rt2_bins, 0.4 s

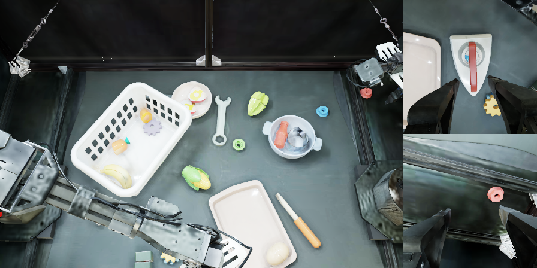R 279 -460 96, 1 0 -100, 96 27 1, 61. L -178 -2 92, -15 -11 -98, -52 85 -1, 36. Camera -222 7 851, 44 1 -90, 1 -100 -1

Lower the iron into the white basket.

0 128 128 128 128 128 128 0 127 126 119 127 128 129 106
